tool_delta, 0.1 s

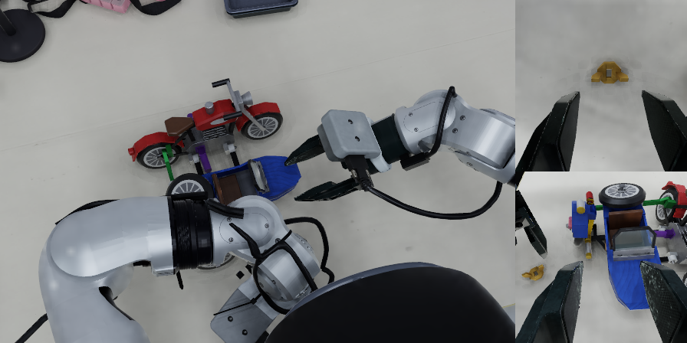R 49 563 197, -84 50 -22, -25 0 97, 42. L 29 639 78, 0 100 0, -72 0 70, 47. Camera 684, 0 94 34, 100 0 0

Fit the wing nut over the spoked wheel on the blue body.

R500500500500500500501 L500501505500500500501
